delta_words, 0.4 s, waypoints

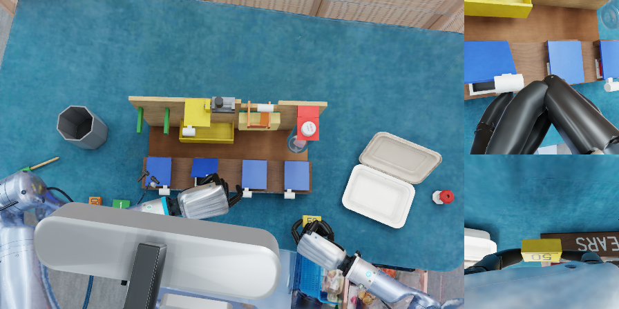R 203 1023 4, 3 83 55, -100 -1 7, 44, tips -18 90 122, -34 122 144, -35 76 91, -47 74 74, -60 69 60. L -21 954 91, 36 86 35, 93 -34 -13, 60, tips 12 86 131, 30 131 150, 31 83 91, 43 85 73, 56 79 58. Camera 1107, 0 98 17, 100 0 0

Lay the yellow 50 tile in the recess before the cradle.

R left 7 up 4 away 4 ccw 3 close 17t500500500i500500500 L right 2 up 33 away 48 tipaway 0 open 5t500500500i500499500
